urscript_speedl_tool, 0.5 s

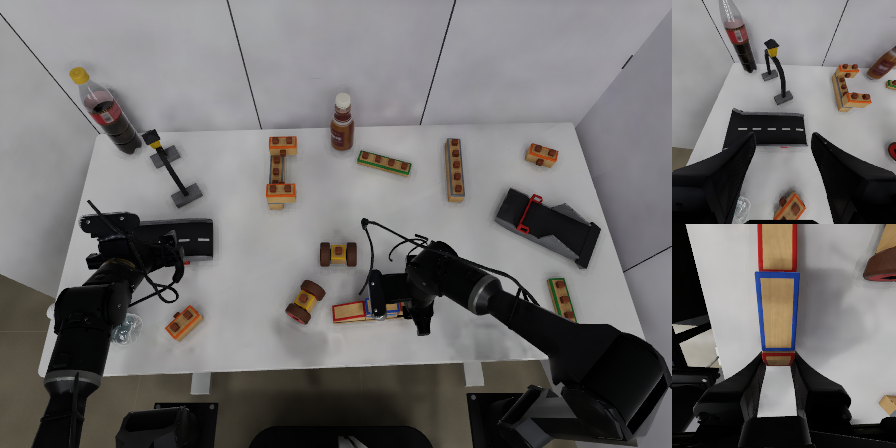R 145 803 209, 0 100 -1, -8 1 100, 31. L -324 670 290, -8 69 72, 99 1 10, 68. Camera 852, 0 90 43, 100 0 0

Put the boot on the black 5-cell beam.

speedl(in_tool([0.000, 0.001, 0.008, 0.00, 0.00, 0.00]), a=5) # right
rq_move(206) # right
speedl(in_tool([0.000, 0.000, 0.000, 0.00, 0.00, 0.00]), a=5) # left
rq_move(81) # left
